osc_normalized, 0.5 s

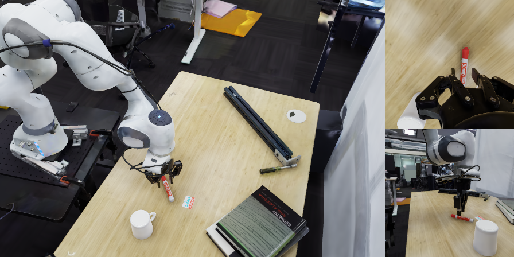R 497 -69 47, -2 1 -100, 83 56 -1, 44. Camera 756 -743 1061, -15 69 -71, 98 21 0

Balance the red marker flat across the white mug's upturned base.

[-0.002, -0.002, -0.084, 0.000, 0.000, 0.000, -0.01]
